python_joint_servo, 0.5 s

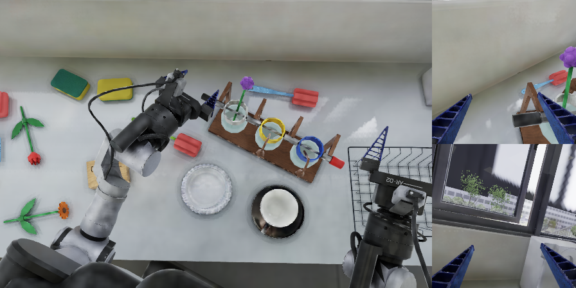R joints -9 -31 0 -113 25 2 -48, 540 -262 388, 92 22 32, 14 -96 25, 103. L joints -8 8 5 -114 18 41 98, 534 220 198, 95 -14 -28, -14 -99 2, 103. Camera 196 3 1002, 24 12 -96, 45 -89 0
right.servo_j([-0.148, -0.549, 0.000, -1.973, 0.431, 0.038, -0.831])
right.gripper.move(0.103)
left.servo_j([-0.146, 0.140, 0.094, -1.981, 0.308, 0.722, 1.710])
left.gripper.move(0.103)

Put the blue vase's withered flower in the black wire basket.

right.servo_j([-0.136, -0.774, 0.045, -1.928, 0.889, -0.379, -0.311])
